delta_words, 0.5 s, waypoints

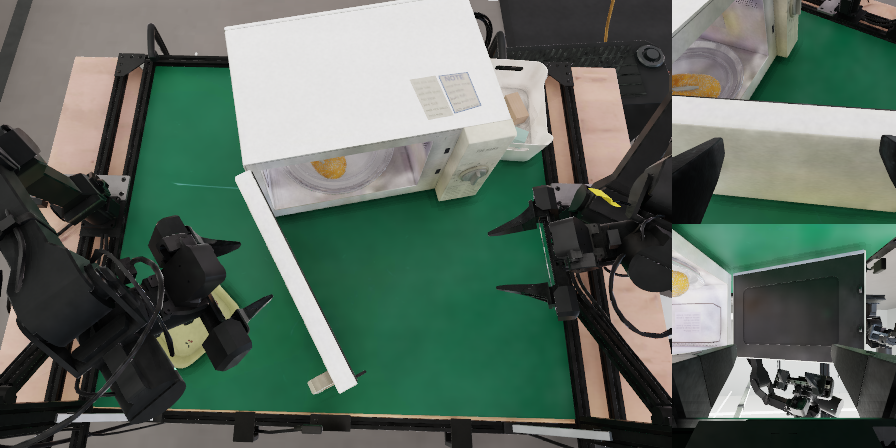R 240 681 182, -91 41 -4, 4 0 -100, 78. L -116 593 141, 68 58 44, 55 -1 -84, 79. Camera 886, -1 94 33, 100 1 0

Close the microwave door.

R right 2 up 2 near 1 ccw 1 open 1 L right 0 tipaway 0 close 1
